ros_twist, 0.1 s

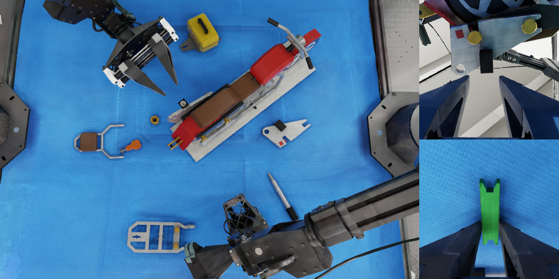R -195 -111 13, 10 -17 -98, 87 50 0, 14. L 70 69 132, -76 -65 1, 63 -75 20, 25. Camera -141 5 675, 19 -3 -98, 1 -100 4

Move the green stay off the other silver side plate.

right_twist: {linear: {x: 0.004, y: -0.005, z: 0.000}, angular: {x: -0.02, y: 0.02, z: -0.02}}
right_gripper: {position: 0.000}
left_twist: {linear: {x: 0.000, y: 0.000, z: 0.000}, angular: {x: 0.00, y: 0.00, z: 0.00}}
left_gripper: {position: 0.025}
